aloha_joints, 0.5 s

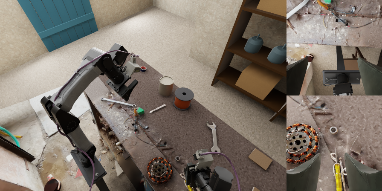R joints 26 84 47 5 -31 -15, 320 -68 119, 43 78 -46, 86 -50 -4, 41. L joints 11 86 109 -87 5 10, 279 357 288, 45 0 -89, -1 -100 0, 87. Camera -4 -133 845, 45 53 -72, 76 -65 0
[0.191, 1.507, 1.907, -1.511, 0.086, 0.181, 1.00, 0.449, 1.462, 0.813, 0.080, -0.543, -0.268, 0.47]

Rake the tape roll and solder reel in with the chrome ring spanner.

[0.191, 1.507, 1.907, -1.511, 0.086, 0.181, 1.00, 0.440, 1.437, 0.833, 0.091, -0.569, -0.287, 0.48]
